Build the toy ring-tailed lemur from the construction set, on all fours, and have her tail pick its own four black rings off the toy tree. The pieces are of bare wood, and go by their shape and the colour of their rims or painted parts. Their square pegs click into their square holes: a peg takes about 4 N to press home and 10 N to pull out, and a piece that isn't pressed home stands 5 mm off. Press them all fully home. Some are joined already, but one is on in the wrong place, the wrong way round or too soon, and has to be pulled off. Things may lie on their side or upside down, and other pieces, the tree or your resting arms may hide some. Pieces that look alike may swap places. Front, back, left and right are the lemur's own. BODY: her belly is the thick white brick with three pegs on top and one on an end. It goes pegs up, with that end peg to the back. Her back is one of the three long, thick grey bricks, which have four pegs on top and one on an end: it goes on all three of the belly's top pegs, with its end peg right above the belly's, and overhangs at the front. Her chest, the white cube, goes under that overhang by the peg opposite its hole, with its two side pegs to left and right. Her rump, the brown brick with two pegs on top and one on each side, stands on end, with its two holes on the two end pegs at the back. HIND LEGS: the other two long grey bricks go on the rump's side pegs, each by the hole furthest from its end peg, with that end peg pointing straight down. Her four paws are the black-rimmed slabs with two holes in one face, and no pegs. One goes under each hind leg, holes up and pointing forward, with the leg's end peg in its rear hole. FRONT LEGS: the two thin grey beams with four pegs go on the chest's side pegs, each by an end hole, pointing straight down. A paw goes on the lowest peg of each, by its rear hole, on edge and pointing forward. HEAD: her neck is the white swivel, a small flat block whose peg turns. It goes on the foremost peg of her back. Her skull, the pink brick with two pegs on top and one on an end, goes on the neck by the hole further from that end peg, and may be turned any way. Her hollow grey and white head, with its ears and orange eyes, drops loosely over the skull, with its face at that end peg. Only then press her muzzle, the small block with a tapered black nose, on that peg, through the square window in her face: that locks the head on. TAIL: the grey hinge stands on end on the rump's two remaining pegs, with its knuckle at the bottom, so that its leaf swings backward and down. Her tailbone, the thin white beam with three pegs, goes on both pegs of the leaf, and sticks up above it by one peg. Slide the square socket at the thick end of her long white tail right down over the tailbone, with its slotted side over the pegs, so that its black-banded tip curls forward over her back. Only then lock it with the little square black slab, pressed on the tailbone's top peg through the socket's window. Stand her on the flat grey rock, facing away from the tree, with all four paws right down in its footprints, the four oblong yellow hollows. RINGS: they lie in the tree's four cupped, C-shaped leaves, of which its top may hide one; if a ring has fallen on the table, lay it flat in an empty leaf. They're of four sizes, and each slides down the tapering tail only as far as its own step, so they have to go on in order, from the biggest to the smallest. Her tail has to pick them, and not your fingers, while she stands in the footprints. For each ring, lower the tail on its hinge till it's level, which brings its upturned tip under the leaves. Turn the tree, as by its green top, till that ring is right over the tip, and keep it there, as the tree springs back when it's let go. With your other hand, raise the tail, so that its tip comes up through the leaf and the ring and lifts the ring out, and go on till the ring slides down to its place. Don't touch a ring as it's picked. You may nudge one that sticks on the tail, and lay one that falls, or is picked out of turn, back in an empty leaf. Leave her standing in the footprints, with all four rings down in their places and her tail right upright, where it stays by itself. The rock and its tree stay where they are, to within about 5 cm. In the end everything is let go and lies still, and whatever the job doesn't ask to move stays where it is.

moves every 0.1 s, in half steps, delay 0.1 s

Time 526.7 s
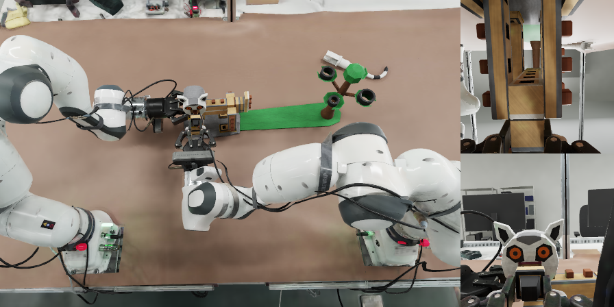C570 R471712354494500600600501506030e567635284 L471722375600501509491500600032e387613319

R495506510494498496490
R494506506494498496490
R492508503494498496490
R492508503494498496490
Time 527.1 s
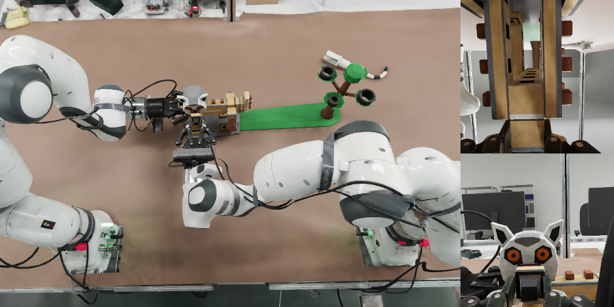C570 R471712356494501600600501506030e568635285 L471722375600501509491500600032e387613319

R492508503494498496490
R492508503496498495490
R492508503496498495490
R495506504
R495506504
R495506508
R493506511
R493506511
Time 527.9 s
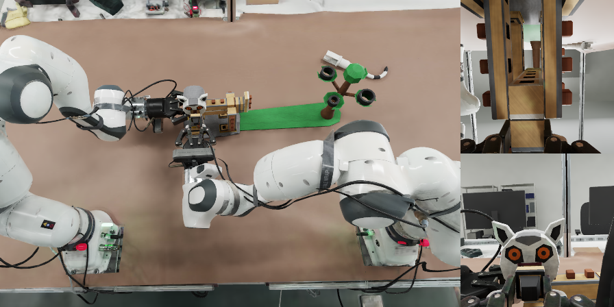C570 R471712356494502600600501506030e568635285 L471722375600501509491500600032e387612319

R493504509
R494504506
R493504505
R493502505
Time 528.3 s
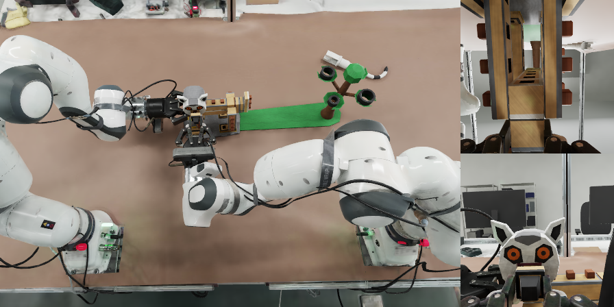C570 R471712356494502600600500506030e568635286 L471722375600501509491500600032e387612319

R495502504
R494502502
R494502502
R494502502
R494502502
R494502502
R495502504
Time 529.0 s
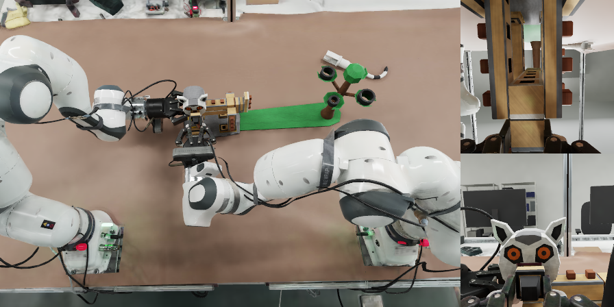C570 R470712357493503600600500507030e568635286 L471722375600501509491500600032e387612319

R497500503
R496500501
hold
hold
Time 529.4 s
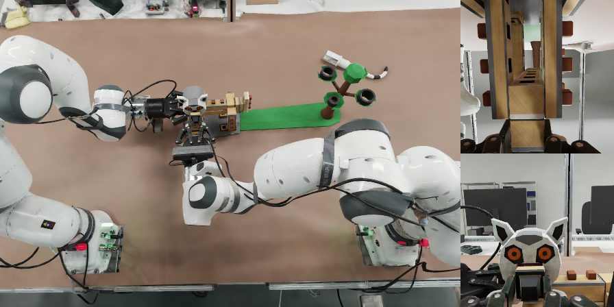C570 R470712357493503600600499507030e568634286 L471722375600501509491500600032e387612319

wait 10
R501504502501500502490
R499504503
R499504503
R498504501
R498504501
R498504501
R498504501
R498504501
R498504501
hold
hold
hold
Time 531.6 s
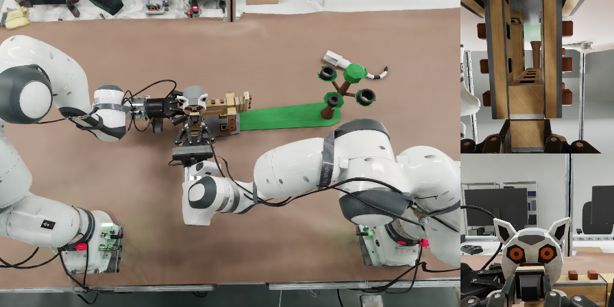C570 R470713357493503600600499507030e568635286 L471722375600501509491499600032e387612319

hold
hold
hold
hold
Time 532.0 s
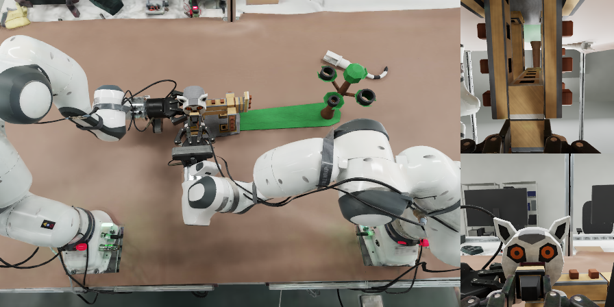C570 R469713357493503600600500507030e568635286 L471722375600501509491499600032e387612319

R501498502 L500500500
R501498504
R500500506
R500500506
R501500508
R500500511
R500500513
R500500517
R501500525503500501490 L501502496500502500490
R503500531 L502502489
R504500535504502501490 L504502482503504501490
R507500536 L506504476503506501490
R508502540 L508504469503508501490
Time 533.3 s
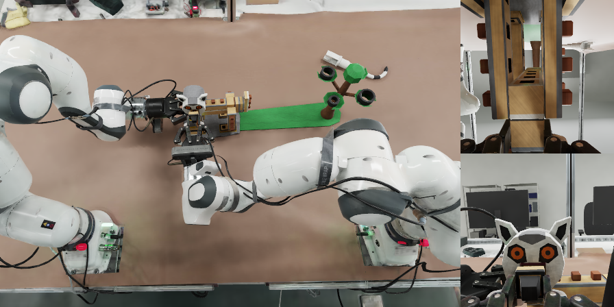C570 R469712358492502600600500508030e567635287 L471722375600501509491500600032e387612319

R509502543 L510504464504510501490
R511502543 L510504464504510501490
R511502547502506499490 L510506458504512501490
R512500551502506499490 L512506451505512502490
R512500551502506499490 L512506451505512502490
R514502550502506499490 L512506451505512502490
R514502550502506499490 L512506451505512502490
R514502550502506499490 L512506451505512502490
R514502550502506499490 L512506451505512502490
R514502550502506499490 L512506451505512502490
R514502550502506499490 L512506451505512502490
R514502550502506499490 L512506451505512502490
R514502550502506499490 L512506451505512502490
R514502550502506499490 L512506451505512502490
R514502550502506499490 L512506451505512502490
R514502550502506499490 L512506451505512502490
R514502550502506499490 L512506451505512502490
R514502544 L509506461504510501490
R513502540 L507504468503508501490
R511504536 L506504475503506501490
R512504532 L505504479503506501490
R510504528502504499490 L503504486503504501490
R510504522 L503504490
R511504517 L501502497501500502490
R511504517
R511504517
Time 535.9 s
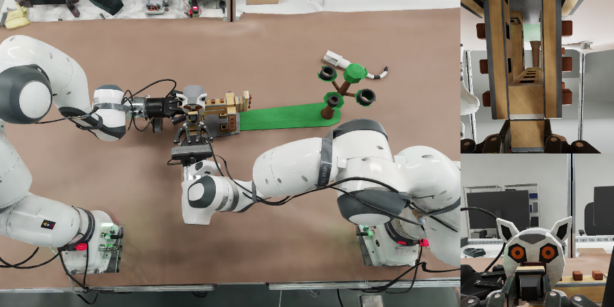C570 R468712358492502600600501508030e567636287 L471722375600501509491500600032e387612319

R511502517 L501504497
R509500518 L501504497
R509500518 L501504497
R508500516 L501504497
R508500516 L501504497
R508500516 L501504497
R508500516 L501504497
R506500511500504500490 L501504497
R506498504497506499490 L501504496
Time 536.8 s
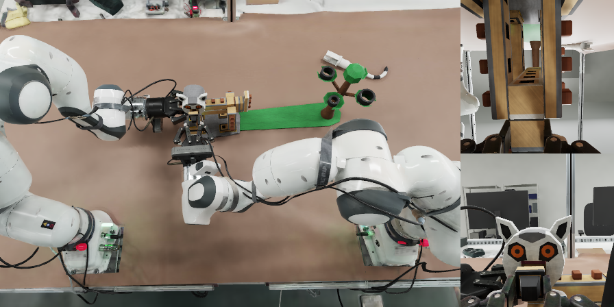C570 R469713358492501600600500508030e567636287 L471722375600501509491500600032e387612319

R506498504497506499490 L501504496
R506498498497508499490 L499504496
R505496492497510499490 L499504496
R508496493497510499490 L499504496
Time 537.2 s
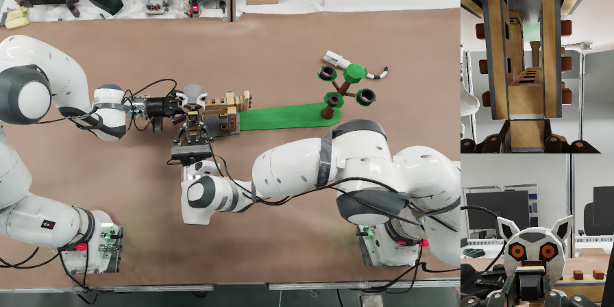C570 R468712358492501600600501508030e567636287 L471721375600502509491500600032e387612319

R508496486497512497490 L499504496
R508496482495512498490 L497504499
R508496482496510495490 L497504499
R506496483496508495490 L497504499
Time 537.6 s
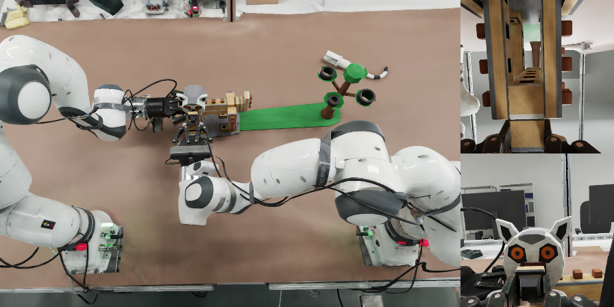C570 R468712358495502600600503505030e567637287 L472722375600502509491499600032e387612319

R507498485498508494490 L497504499
R507500485498506494490 L497504499
R507500485497506492490 L497504499
R507500485497506492490 L497504499
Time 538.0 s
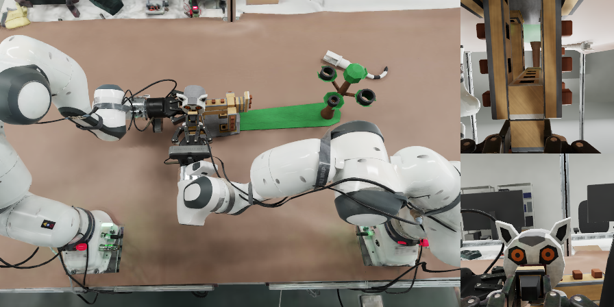C570 R468712357496502600600503504030e566637286 L472722375600502509491499600032e387612319

R507500485497506492490 L498504501
R507500485498506494490 L498504501
R507500485498506494490 L498504501
R507500485498506494490 L498504501
R507500485498506494490 L498504501
R507498485497506492490 L498504501
R505498485498504494490 L498504501
R502498489
R504498492
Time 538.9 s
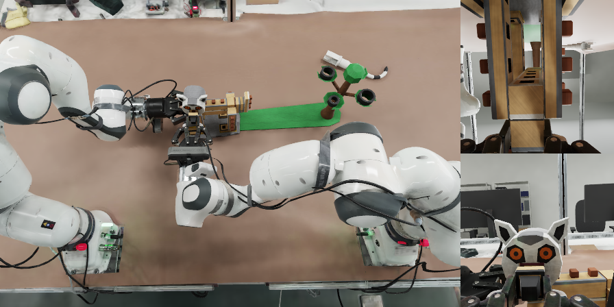C570 R468712356498503600600502502030e566638286 L471722375600502509491499600032e387612319

R505498496
R505498496
R503498497
R503498497
R503498497
R503498497
R503500497
R503498497
R502498495
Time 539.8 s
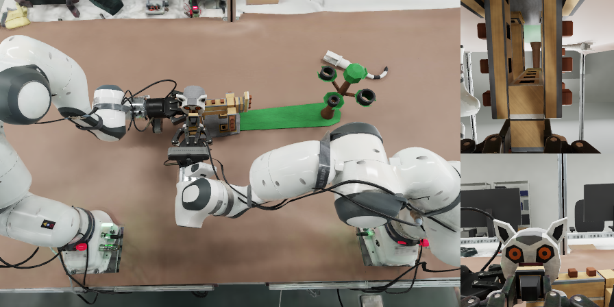C570 R469712356498504600600501502030e566638286 L471722375600502509491499600032e387612319

R501498496
R501498496
R501498497
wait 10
R497500503504504501490
R493504505506510500490
R492506503506510500490
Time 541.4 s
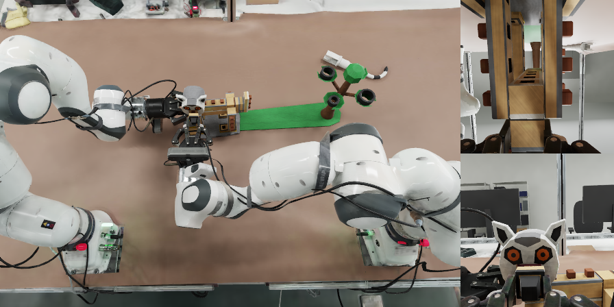C570 R469711356499503600600501501030e566638285 L471722375600502509491500600032e387612319

R490510502504506501490
R492512501
R495510504
R497504503
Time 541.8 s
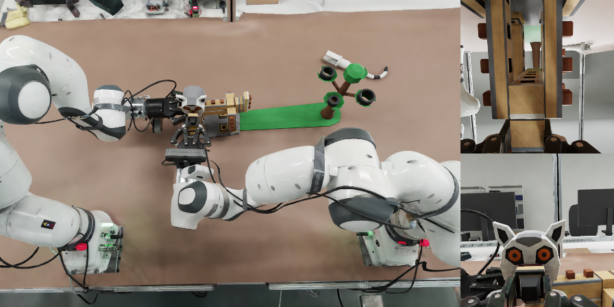C570 R468712356502501600600501498030e564641284 L471722375600502509491500600032e387612319

R497502503
R497502503
R499504503
R499506503
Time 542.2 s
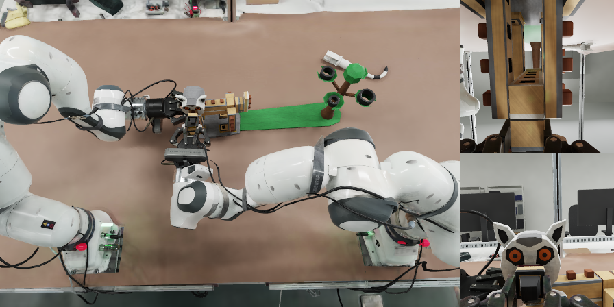C570 R468712356502501600600501498030e564642284 L471722375600502509491500600032e387612319

R499506503
R498506505
R498508507
R498508507
R496508508
R496508506
R495506504
R497506503
R497508503
R497508503
R497508503
R497508503
R497506503
R497506503
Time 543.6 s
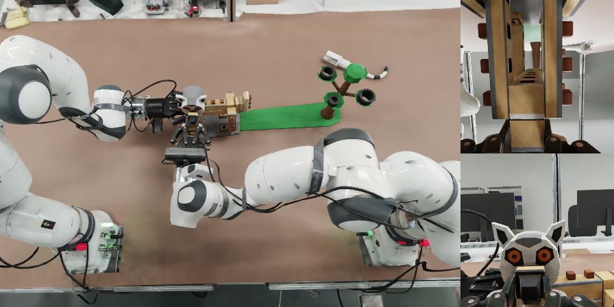C570 R468712357503500600600501497030e564642284 L471722375600502509491500600032e387612319

R497504503
R497504503
R497502503
R497502503
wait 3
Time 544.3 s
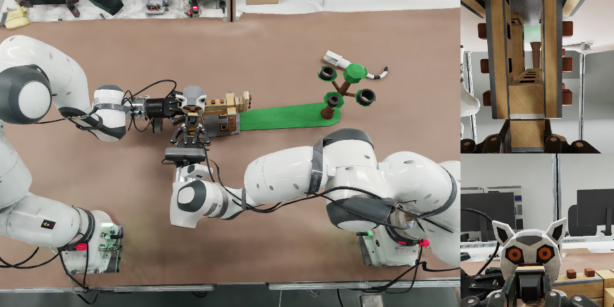C570 R468712357503500600600501497030e564643285 L471722375600502509491500600032e387612319

R499500504
R498500507
R498500507
R499500509
R499500509
R498502511
R497502510
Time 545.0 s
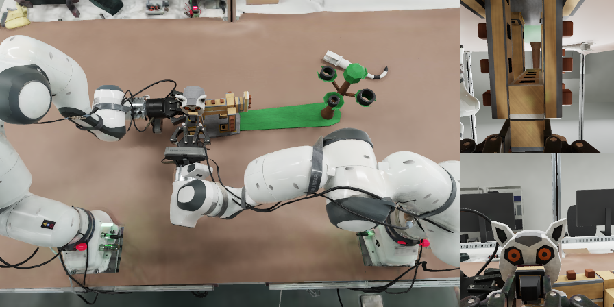C570 R468712357503500600600501497030e563643285 L471722375600502509491500600032e387612319

R498502511
R498502511
R498502511
R498502511
R498502511
R497500510
R496500506
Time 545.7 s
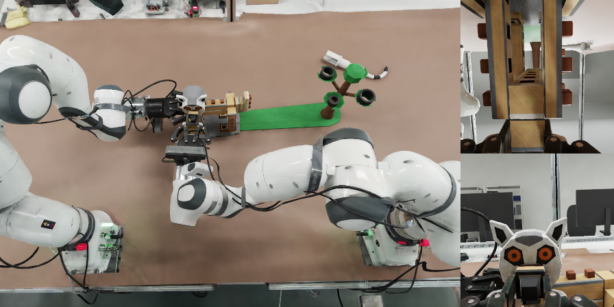C570 R469713359504500600600501496030e563643285 L471722375600502509491500600032e387612319

R494500500
R496500499
hold
hold
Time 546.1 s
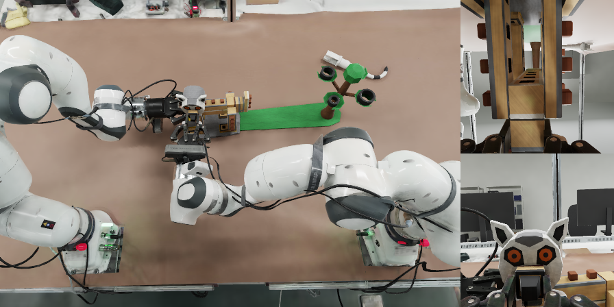C570 R468712359503500600600501497030e564643286 L471722375600502509491500600032e387612319

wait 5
R503500509 L502500493
R504498518502500499490 L502502489500504500490
R504498518 L502502489
R508498521 L502502482
R508498523 L504504475503506501490
R509498524 L505504468503508501490
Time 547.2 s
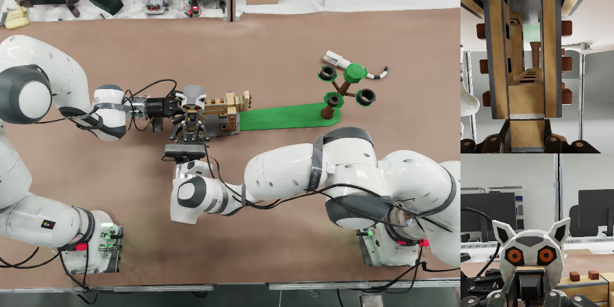C570 R468712360502500600600500498030e564643286 L471722375600502509491500600032e387612319

R510498528 L506504464503510501490
R511498530 L508506457504510501490
R512498534502502499490 L508506452504512501490
R512498534 L508506452504512501490
R512498534 L508506452504512501490
R512498534 L508506452504512501490
R512498534 L508506452503512501490
R512498534 L508506452503512501490
R512498534 L508506452503510501490
R512498534 L508506452503510501490
R512498534 L508506452503510501490
R512498534 L507506450503510501490
R512498532 L507506450503510501490
R512498532 L507506450503510501490
R512498532 L507506450503510501490
R514498538 L507506450503510501490
R515498541 L507506450503510501490
R515498541 L507506450503510501490
R515498541 L507506450503510501490
R515498541 L507506450503510501490
R515498541 L507506450503510501490
R515498541 L507506450503510501490
R515498541 L507506450503510501490
R514498539 L507506450503510501490
R514498539 L507506450503510501490
R514498539 L507506450503510501490
R514498539 L507506450503510501490
R514498539 L507506450503510501490
R514500539 L507506450503510501490
R516498545 L507506450503510501490
R518498549503504501490 L507506450503510501490
R518498549 L507506450503510501490
R518498549 L507506450503510501490
R518498549 L507506450503510501490
R518498549 L507506450503510501490
R518500549 L507506450503510501490
R517500547 L507506449503510501490
R517500547 L507506449503510501490
R517500547 L507506449503510501490
R517500547 L507506449503512501490
R517500547 L507506449503510501490
R517500547 L507506449503512501490
R516500545 L509506448503512501490
R515500535 L506506457503508501490
R511502526 L504506464503506501490
R511502524500502500490 L505506466503506501490
R509502518 L503504473
R509502512 L503504478500504500490
R506504506 L500504483
R504504501500500500490 L500504489500500500490
R504504494 L500502494
R504504494 L500502494
R504504494 L500502494
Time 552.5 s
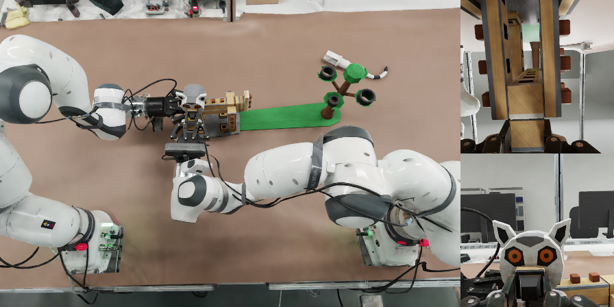C570 R468712361502499600600500498030e564643286 L471722376600502509491499600032e387612319

R502502495 L500502494
R502502495 L500502494
R502502495 L500502494
R502502495 L500502494
R502502495 L498502494
R502502495 L500502494
R502502495 L500502494
R502502495 L498502494
R502502495 L498502494
R502502495 L500502494
R502502495 L499502496
R503502497 L499502496
R504502492 L499502496
R504500488 L499502496
R504500488 L499502496
R507500489 L499502496
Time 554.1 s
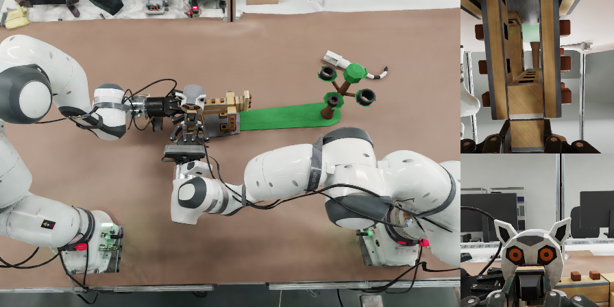C570 R467712359501499600600500499030e563643286 L471722375600502508492499600032e387612319

R508500493 L499502496
R509500497 L499502496
R511496500 L499502496
R511494502 L499502496
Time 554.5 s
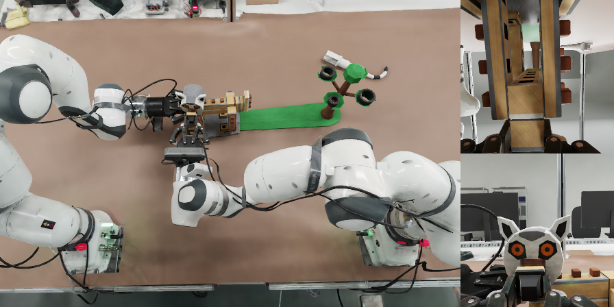C570 R467713358501499600600499499030e563643285 L471722375600502508492499600032e387612319

R510492503 L499502496
R509492501 L499502496
R509492501 L499502496
R509492501 L499502496
R509492501 L499502496
R509492501 L499502496
R509494501 L499502496
R504494501 L499502496
R503494501 L499502496
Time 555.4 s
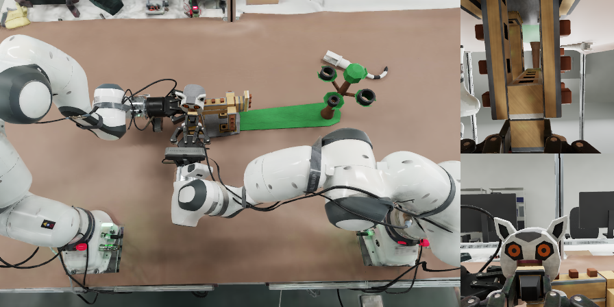C570 R468713358502499600600499498030e563643285 L471722375600502508492499600032e387612319

R502494499 L499502496
R502494499 L499502496
R502494499 L499502496
R502494499 L499502496
R502494499 L499502496
R502494499 L499502496
R500494500 L499502496
R500496500 L499502496
L499502496
L499502496
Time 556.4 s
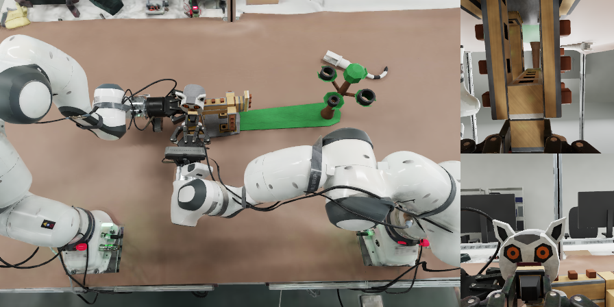C570 R468712358502499600600500498030e563643285 L471722375600502508492499600032e387612319

L499502496
L499502496
R498500494498502501490 L499502496
R495498491498508501490 L499502496
R489496487498512501490 L499502496
R484494485499514498490 L499502496
R481500490499510498490 L499502496
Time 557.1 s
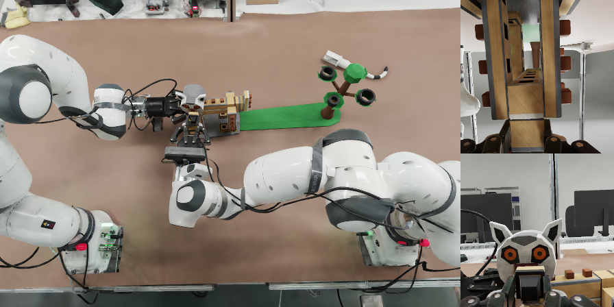C570 R469711357505500600600501495030e563643284 L471722375600502508492499600032e387612319

R482508496499508496490 L499502496
R486514503501506496490 L499502496
R489514506501504496490 L499502496
R489514506501504496490 L499502496
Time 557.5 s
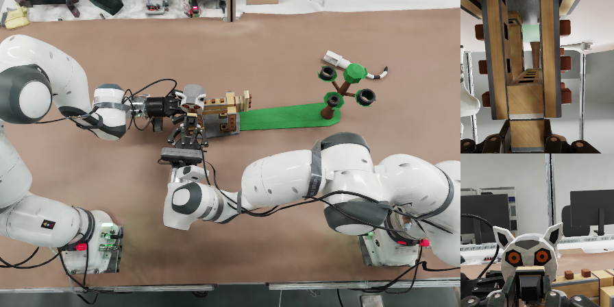C570 R468710355508500600600502492030e562645283 L471722375600502508492499600032e387612319

R489512506501504496490 L499502496
R489510506 L499502496
R489510504 L499502496
R489510504 L499502496
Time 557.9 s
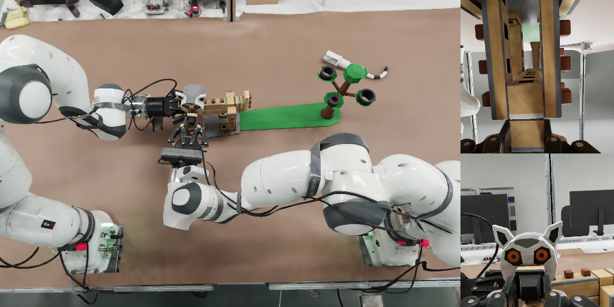C570 R468711355508500600600502492030e562645283 L471722375600502508492499600032e387612319

R489510504 L499502496
R489510504 L499502496
R489510504 L499502496
R491508503 L499502496
R491502503 L499502496
R492498503 L499502496
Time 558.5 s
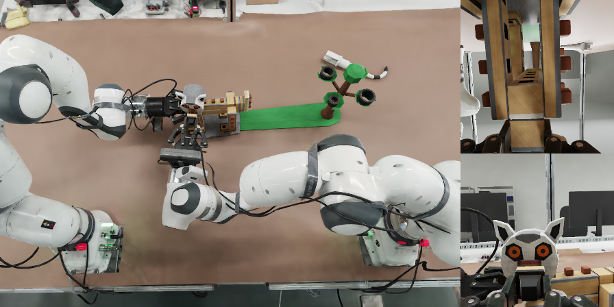C570 R467712356509500600600500491030e561648283 L471722375600502508492499600032e387612319

R494492500 L499502496
R494490500 L499502496
R496490499 L499502496
R496490499 L499502496
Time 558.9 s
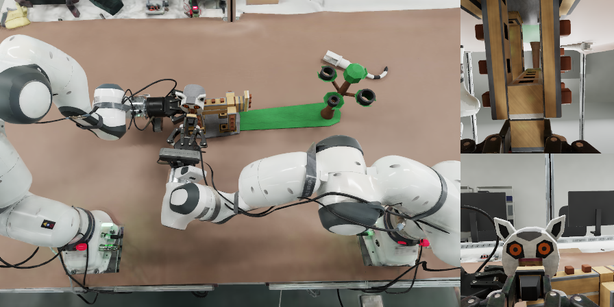C570 R467713356510500600600500490030e561649283 L471722375600502508492499600032e387612319

R496492501 L499502496
R496492501 L499502496
R496492501 L499502496
R496492501 L499502496
R498494501 L499502496
R498496501 L499502496
L499502496
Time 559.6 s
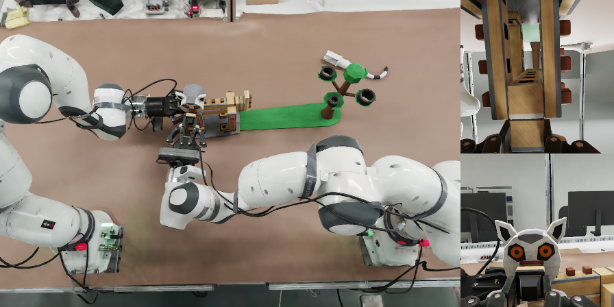C570 R466712356510500600600500490030e561649283 L471722375600502508492499600032e387612319

L499502496
R499498504497498499490 L499502496
R502500510 L499502496
R502500510 L499502496
R502500510 L499502496
R502500510 L499502496
R501500508 L499502496
R501500508 L499502496
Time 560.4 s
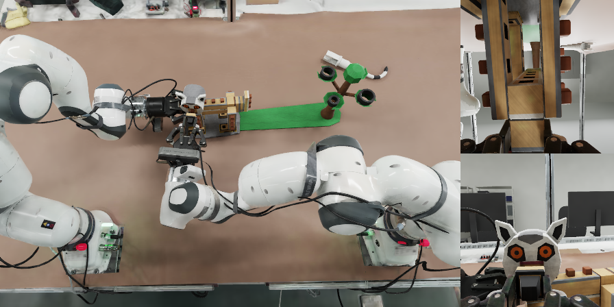C570 R467712356510500600600500490030e561649283 L471722375600502508492499600032e387612319

R499500504 L499502496
L499502496
L499502496
L499502496
L499502496
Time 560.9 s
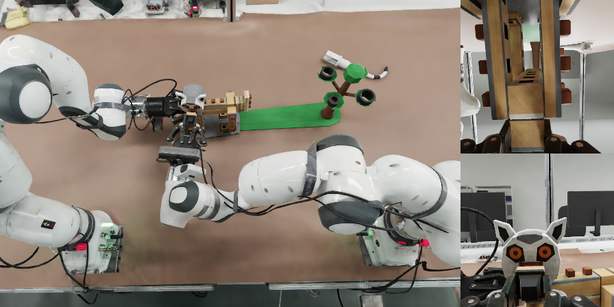C570 R467712357510500599600500490030e561649284 L471722375600502508492499600032e387612319

L499502496
R503496501 L499502496
L499502496
L499502496
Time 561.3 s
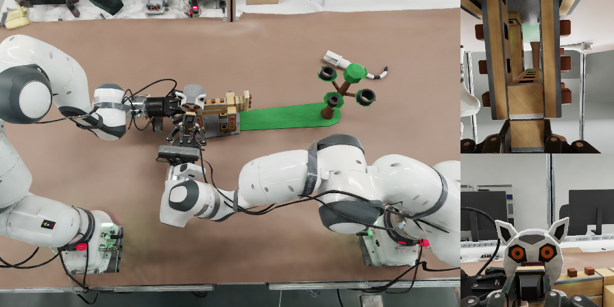C570 R466712357509501600600500491030e561648284 L471722375600502508492499600032e387612319

L499502496
L499502496
L499502496
L499502496
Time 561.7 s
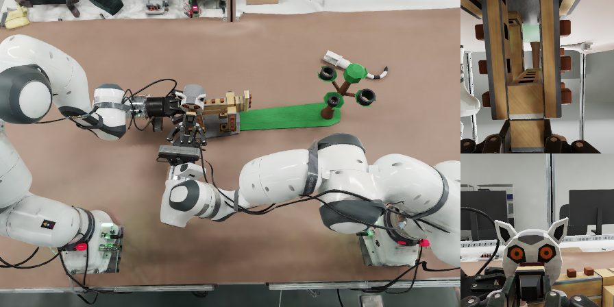C570 R466712357509501600600499491030e561648284 L471722375600502508492499600032e387612319

L499502496
L499502496
L499502496
L499502496
